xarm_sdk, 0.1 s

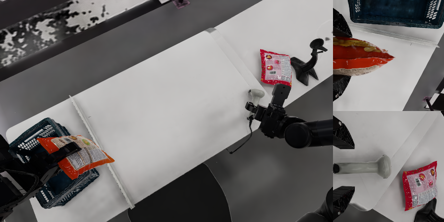R 291 -505 120, 34 -42 -84, -78 -62 -1, 66. L 471 215 341, 21 -42 -88, 17 -87 46, 63. Camera 225 17 1068, 27 -17 -95, -54 -84 0
right.set_servo_cartesian([290.9, -505.1, 120.5, -179.6, -32.8, -51.8])
right.set_gripper_position(587)
left.set_servo_cartesian([471.0, 214.6, 340.7, 152.5, -6.4, 14.4])
left.set_gripper_position(563)

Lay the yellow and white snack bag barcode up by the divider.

right.set_servo_cartesian([291.0, -505.2, 120.6, -179.6, -32.8, -51.8])
right.set_gripper_position(596)
left.set_servo_cartesian([456.6, 189.5, 338.7, 149.2, -6.8, 11.8])
left.set_gripper_position(519)
